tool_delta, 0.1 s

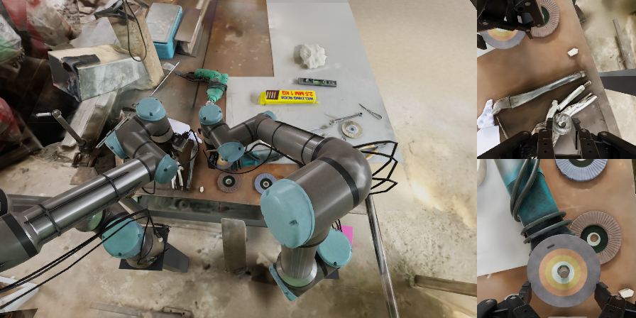R -84 963 503, 0 100 0, -23 0 -97, 84. L -254 900 475, 0 100 0, -45 0 -89, 28. Camera 1038, 1 89 46, 100 -1 0

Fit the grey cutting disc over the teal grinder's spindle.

R493500491500500500504 L500500500500500500472
